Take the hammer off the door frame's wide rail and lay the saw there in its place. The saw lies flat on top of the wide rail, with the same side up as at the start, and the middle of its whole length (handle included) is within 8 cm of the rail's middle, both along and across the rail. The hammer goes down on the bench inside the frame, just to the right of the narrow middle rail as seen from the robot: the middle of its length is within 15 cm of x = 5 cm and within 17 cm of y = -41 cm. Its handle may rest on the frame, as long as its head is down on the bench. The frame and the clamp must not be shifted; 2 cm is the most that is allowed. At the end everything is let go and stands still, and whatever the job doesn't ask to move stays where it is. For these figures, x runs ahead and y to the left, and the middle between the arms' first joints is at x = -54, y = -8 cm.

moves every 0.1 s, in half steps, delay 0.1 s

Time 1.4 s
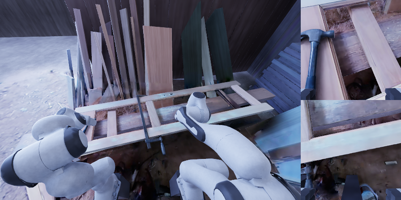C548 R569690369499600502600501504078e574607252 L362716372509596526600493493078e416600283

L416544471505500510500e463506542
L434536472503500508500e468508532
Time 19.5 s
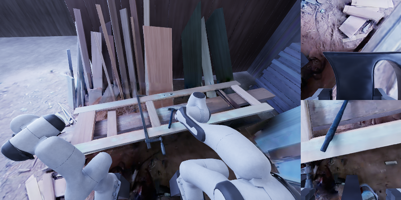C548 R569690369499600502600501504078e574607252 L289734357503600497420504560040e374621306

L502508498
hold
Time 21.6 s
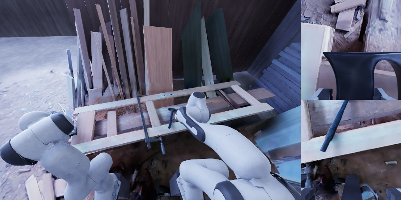C548 R569690369499600502600501504078e574607252 L330731358500600493464507593040e396606298

L562506502500526500490
L558514502500526500490
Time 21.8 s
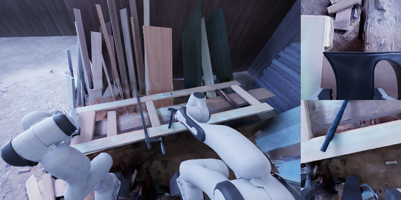C548 R569690369499600502600501504078e574607252 L336731358499600492473507596040e399605297

L534510502500516500490
L520518499500508500490
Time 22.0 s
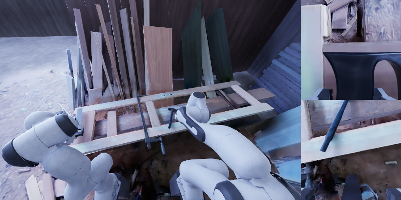C548 R569690369499600502600501504078e574607252 L341733358499600492480508598040e400604297

L514522501500506500490
L520530501
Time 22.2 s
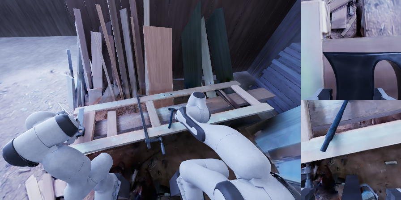C548 R569690369499600502600501504078e574607252 L342735358499600492482508598040e400605297

L516524503500504500490
L506516502
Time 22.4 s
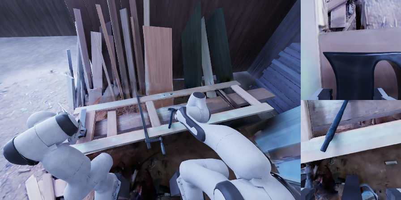C548 R569690369499600502600501504078e574607252 L344737358499600492483508598040e399605298

L500516502
L500518504
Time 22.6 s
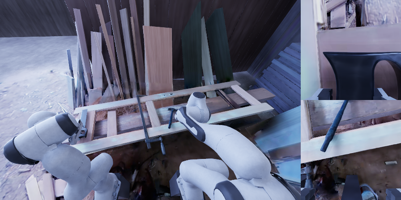C548 R569690369499600502600501504078e574607252 L345739358499600491483508598040e398606299

L500518502
L500514502
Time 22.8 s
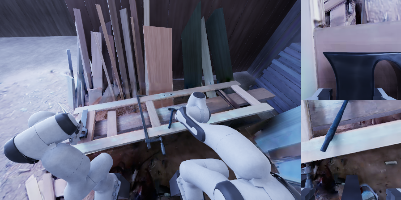C548 R569690369499600502600501504078e574607252 L345741358499600491483508598040e397606300

L500514502
L500512502
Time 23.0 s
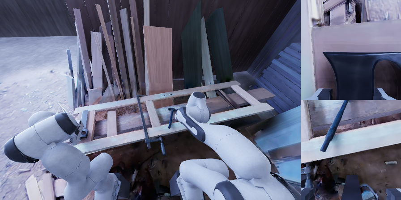C548 R569690369499600502600501504078e574607252 L345742358499600491483508598040e396607300

L498506502
hold
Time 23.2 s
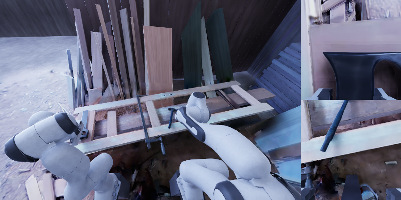C548 R569690369499600502600501504078e574607252 L345743358499600491483508598040e396607301

hold
hold
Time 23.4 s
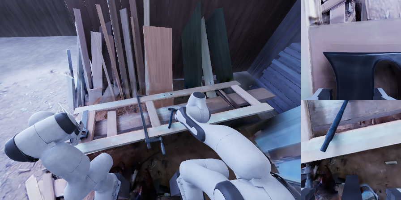C548 R569690369499600502600501504078e574607252 L345743358499600491483508598040e396607301

L500500502500500500514
L500500502500500500511
L500500502500500500511
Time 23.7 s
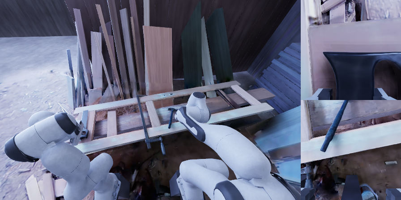C548 R569690369499600502600501504078e574607252 L345742358499600492483508598045e396607301

hold
hold
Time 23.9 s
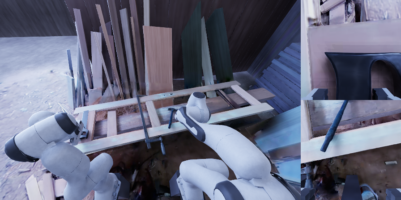C548 R569690369499600502600501504078e574607252 L345742358499600492483508598050e396607301

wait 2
L502478502
L502454502
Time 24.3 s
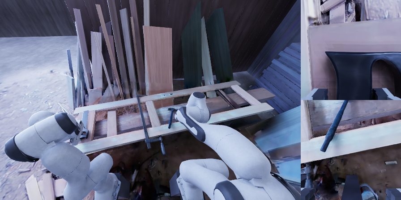C548 R569690369499600502600501504078e574607252 L345742358499600491483508598050e397606300

L502432504
L504430504
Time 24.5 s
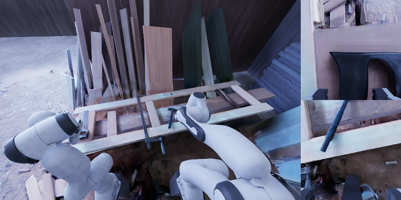C548 R569690369499600502600501504078e574607252 L345735359498600491483508598050e401605297

L502436506
L502436506
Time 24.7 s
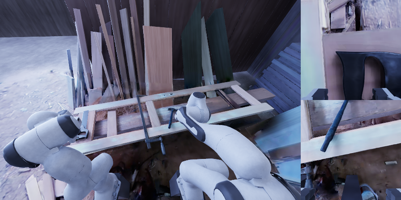C548 R569690369499600502600501504078e574607252 L345728359498600491483508598050e405603294

L502434504
L504434504
